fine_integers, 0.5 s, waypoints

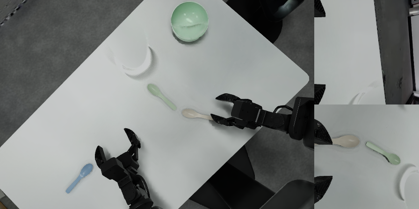R 186 -138 105, 51 23 -83, 51 -86 8, 55. L 367 217 112, 79 -14 -60, -15 -99 3, 105. Camera 306 51 880, 5 -4 -100, -67 -74 0
18619,-13812,10539,-28107,-8109,-8897,5525,36669,21747,11173,27210,-1852,13670,10520

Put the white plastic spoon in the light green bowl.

15358,-11103,9344,-27930,-9431,-7839,5362,36669,21747,11173,27210,-1852,13670,10520
